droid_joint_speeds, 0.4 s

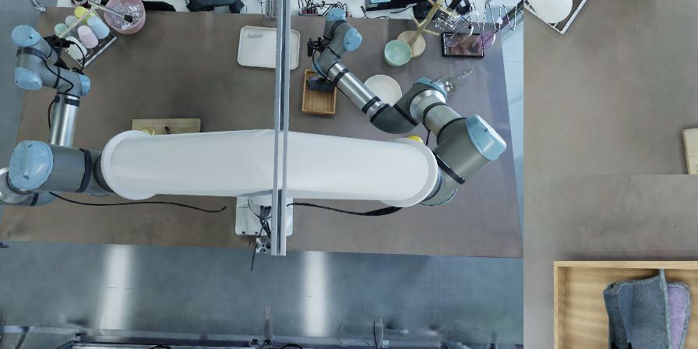R joints 54 -37 55 -108 142 -62, 607 -264 80, -47 3 -88, 88 -6 -47, 9. L joints -94 -88 -105 -72 -134 11, 457 807 288, -2 3 -100, -8 -100 -3, 88. Camera -183 14 1632, 20 0 -98, 3 -100 1

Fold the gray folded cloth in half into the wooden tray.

[0.02, 0.15, -0.38, 0.30, -0.03, 0.05, 1.00, 0.00, 0.00, 0.00, 0.00, 0.00, 0.00, 0.00]
